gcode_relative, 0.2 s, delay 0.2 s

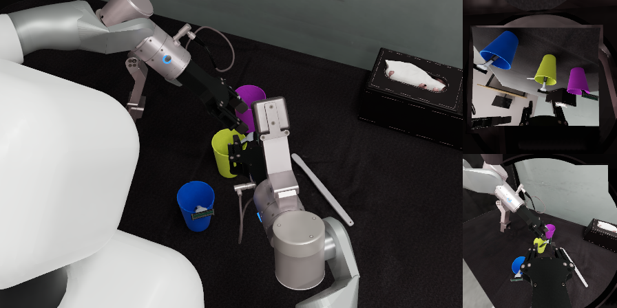R 425 -30 209, 77 54 -34, 57 -82 -2, 34. L 510 21 149, 11 -72 -68, 89 38 -27, 53. Camera -115 -229 938, 55 24 -80, 39 -92 0

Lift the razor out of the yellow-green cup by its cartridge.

T2 G91 G1 X1.0 Y-8.2 Z-13.2 A0.0 B0.0 C0.0 S52.8
